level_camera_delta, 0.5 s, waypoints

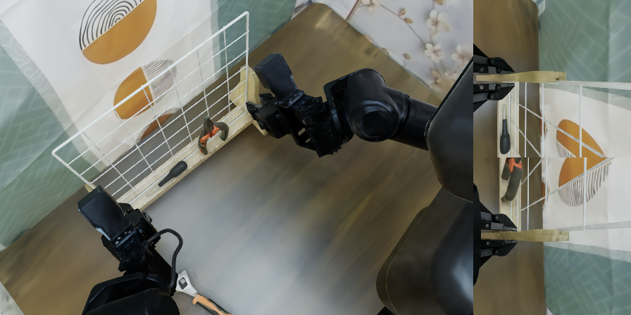R 41 820 389, -46 72 53, 76 0 65, 14. L -224 816 158, -45 71 54, 77 0 64, 14. Camera 944, 0 95 32, 100 0 0

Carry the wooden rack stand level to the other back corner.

R406496425501498501486 L412498417500497501486
